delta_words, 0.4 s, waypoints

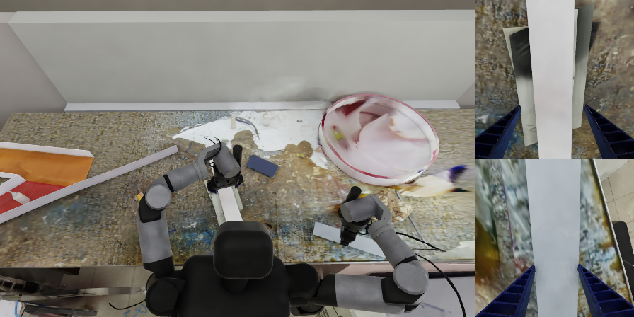R 455 1123 336, 16 98 -6, -34 0 -94, 60. L -51 1065 528, -3 99 11, 96 0 29, 89. Camera 1160, 0 84 55, 100 0 0

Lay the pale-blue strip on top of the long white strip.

R left 145 up 35 away 34 ccw 24 close 41 L left 151 up 24 near 24 open 1
